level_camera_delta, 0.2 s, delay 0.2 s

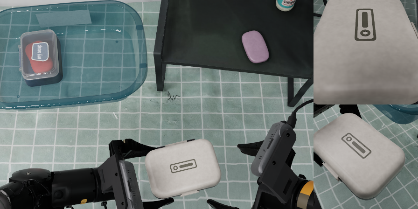R 121 670 149, -65 65 40, 51 -1 86, 99. L 5 741 164, 88 42 21, 23 0 -97, 85. Camera 890, 0 93 38, 100 0 0

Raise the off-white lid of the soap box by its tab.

R497515499503498504501 L495494499499497498459
